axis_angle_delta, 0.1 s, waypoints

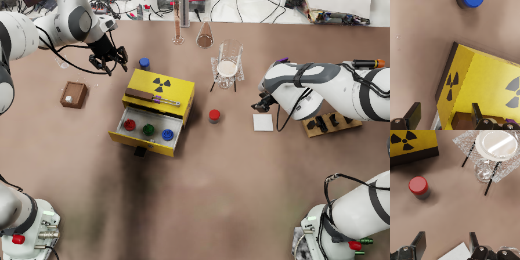R 432 -286 161, 27 40 -88, 85 -52 2, 57. L 540 262 183, -16 -31 -94, 10 -95 29, 65. Camera -198 -30 1184, 44 -1 -90, 2 -100 2

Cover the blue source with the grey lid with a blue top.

right position: -1.9 -3.7 0.1; rotation: 0.77 0.22 0.60 2.0
left position: 3.1 -1.4 -1.9; rotation: 0.69 -0.43 -0.58 5.7; gripper: 6.4
